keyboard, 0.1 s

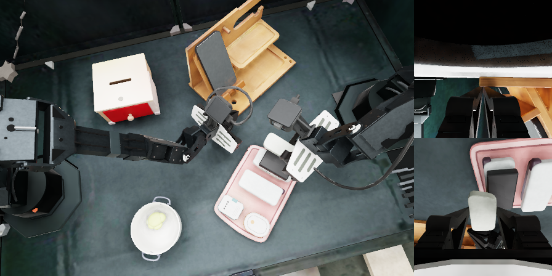R 160 571 160, -30 93 20, -59 -1 -81, 39. L 49 642 284, 66 39 64, -70 2 72, 0. Camera 665, -4 95 32, 100 5 0

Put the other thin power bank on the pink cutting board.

R> a6 r1 s13 q1 x10 L> s1
